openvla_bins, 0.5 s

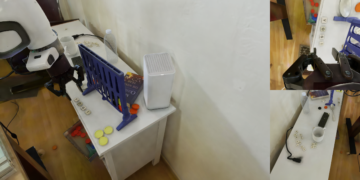R -232 15 644, 20 73 65, 70 -57 43, 50. Camera 556, -3 -72 -69

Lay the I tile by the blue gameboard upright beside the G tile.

128 128 128 128 128 128 146
